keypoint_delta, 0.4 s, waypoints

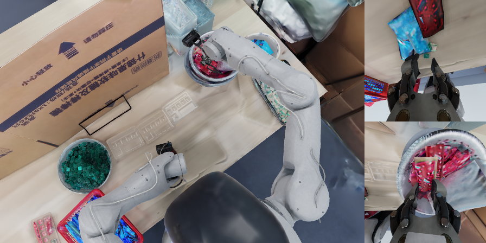R 108 1098 560, -10 96 25, 69 -12 72, 29. L -35 1267 97, 0 100 0, 97 0 26, 28. Camera 1306, 0 97 25, 100 0 0

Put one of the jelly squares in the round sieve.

R500501500521496521480503479 L508514476496498534487498533
